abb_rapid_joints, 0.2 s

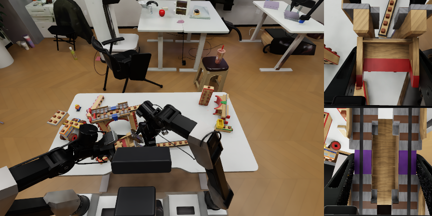R joints 50 119 -112 60 25 122, 219 30 175, -7 53 -84, -93 -35 -14, 72. L joints -40 76 -43 0 -21 22, 196 80 205, 37 -80 -47, -93 -35 -14, 63. Camera -86 -54 804, 62 -4 -78, -4 -100 1
T_ROB_R: MoveAbsJ [50.0,118.8,-111.8,59.6,25.1,122.2], vmax, fine, tool0;
T_ROB_R: g_MoveTo 72.0;
T_ROB_L: MoveAbsJ [-39.9,75.7,-43.0,-0.2,-20.6,21.9], vmax, fine, tool0;
T_ROB_L: g_MoveTo 63.4;

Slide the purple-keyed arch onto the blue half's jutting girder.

T_ROB_R: g_MoveTo 30.6;
T_ROB_L: g_MoveTo 22.3;
